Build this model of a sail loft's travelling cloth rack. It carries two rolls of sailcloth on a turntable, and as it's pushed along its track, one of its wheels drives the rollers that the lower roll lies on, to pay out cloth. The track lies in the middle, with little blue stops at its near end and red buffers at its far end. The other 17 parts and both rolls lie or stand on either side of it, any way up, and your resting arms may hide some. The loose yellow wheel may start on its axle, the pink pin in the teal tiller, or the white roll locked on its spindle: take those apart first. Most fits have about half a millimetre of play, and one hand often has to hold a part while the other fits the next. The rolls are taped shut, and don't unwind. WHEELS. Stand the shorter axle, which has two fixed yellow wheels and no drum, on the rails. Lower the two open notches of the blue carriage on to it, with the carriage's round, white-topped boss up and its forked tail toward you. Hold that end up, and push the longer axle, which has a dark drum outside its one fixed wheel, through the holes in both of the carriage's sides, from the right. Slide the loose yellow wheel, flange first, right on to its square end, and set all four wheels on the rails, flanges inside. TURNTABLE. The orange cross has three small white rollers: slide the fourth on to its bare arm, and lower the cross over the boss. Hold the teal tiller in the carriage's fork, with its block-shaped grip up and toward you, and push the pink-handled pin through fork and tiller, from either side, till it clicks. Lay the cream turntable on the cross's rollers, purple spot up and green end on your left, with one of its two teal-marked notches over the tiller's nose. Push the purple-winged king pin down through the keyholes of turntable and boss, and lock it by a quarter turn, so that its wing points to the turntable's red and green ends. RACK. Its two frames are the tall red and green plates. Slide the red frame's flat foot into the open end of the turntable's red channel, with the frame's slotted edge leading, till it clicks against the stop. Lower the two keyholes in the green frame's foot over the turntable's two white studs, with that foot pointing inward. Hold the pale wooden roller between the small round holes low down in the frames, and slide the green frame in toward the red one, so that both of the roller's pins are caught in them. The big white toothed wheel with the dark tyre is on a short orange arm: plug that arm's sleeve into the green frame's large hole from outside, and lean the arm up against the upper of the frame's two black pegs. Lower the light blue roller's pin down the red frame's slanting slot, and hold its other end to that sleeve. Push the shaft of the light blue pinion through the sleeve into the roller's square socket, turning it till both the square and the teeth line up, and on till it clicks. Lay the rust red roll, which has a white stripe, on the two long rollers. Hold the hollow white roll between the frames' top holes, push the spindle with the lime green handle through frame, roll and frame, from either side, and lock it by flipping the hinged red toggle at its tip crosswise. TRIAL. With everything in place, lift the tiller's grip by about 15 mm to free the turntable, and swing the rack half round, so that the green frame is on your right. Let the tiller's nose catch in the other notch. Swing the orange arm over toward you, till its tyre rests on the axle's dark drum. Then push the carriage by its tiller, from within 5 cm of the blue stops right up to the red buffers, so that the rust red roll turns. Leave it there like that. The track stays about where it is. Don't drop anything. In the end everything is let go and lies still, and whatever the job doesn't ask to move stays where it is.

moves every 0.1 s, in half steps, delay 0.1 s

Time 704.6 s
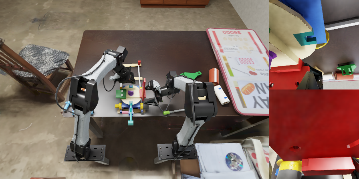C559 R516686349410542490494511599097 L501679368553584489520500598000

R524492529518504501500
R522492531520502501500
R526488534522504501500
R526486536520502501500
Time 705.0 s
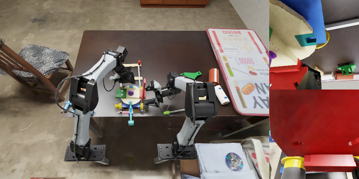C559 R517685348410542489494512599097 L501679368553584489520500598000

R528486536520504501500
R529486538520502501500
R524492537520502501500
R525492539520502501500
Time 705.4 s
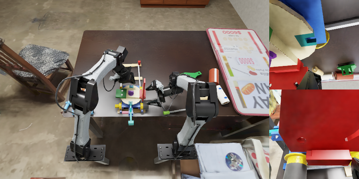C559 R520683348410542489494511599097 L501679368553584489520500598000

R526496536520502499500
R522500537518504499500
R518502537518504499500
R514506537518504499500
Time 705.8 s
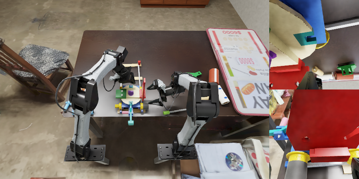C559 R521681348410541489494511599097 L501679368553584489520500598000

R513506539520502499500
R513506539520504499500
R513506539520504499500
R512506537518504499500
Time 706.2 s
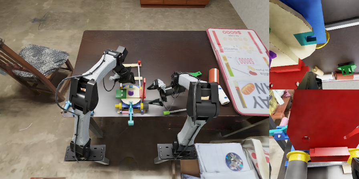C559 R522681348410541490494511599097 L501679368553584489520500598000

R508506534518502499500
R504504526516500499500
R501504516512500499500
R501502510508500499500
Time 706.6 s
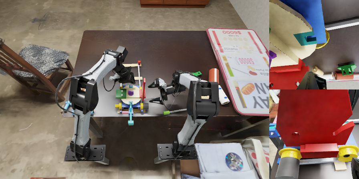C559 R523682352410542493495506600097 L501679368553584489520500598000

R500502506
hold
hold
hold
